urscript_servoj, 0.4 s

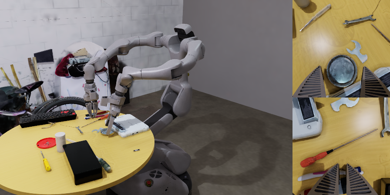R joints 4 -16 -116 -47 36 -34 64, 373 -150 27, 1 6 -100, 99 -16 0, 18. L joints 11 35 83 -77 -117 57 42, 370 104 31, 31 -13 -94, -35 -94 1, 111. Base. Camera 959 1580 816, -48 -81 -34, -86 51 0
servoj([0.0766, -0.2734, -2.0192, -0.8228, 0.6241, -0.5954, 1.1123]) # right
rq_move(217) # right
servoj([0.1895, 0.6188, 1.4425, -1.3502, -2.0425, 1.0018, 0.7305]) # left
rq_move(20) # left
set_base([0.000, 0.000, 0.0000])

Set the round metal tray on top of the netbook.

servoj([0.0772, -0.2731, -2.0216, -0.8221, 0.6268, -0.5948, 1.1112]) # right
rq_move(215) # right
servoj([0.1898, 0.6163, 1.4442, -1.3466, -2.0336, 0.9949, 0.7255]) # left
rq_move(18) # left
set_base([0.000, 0.000, -0.0001])
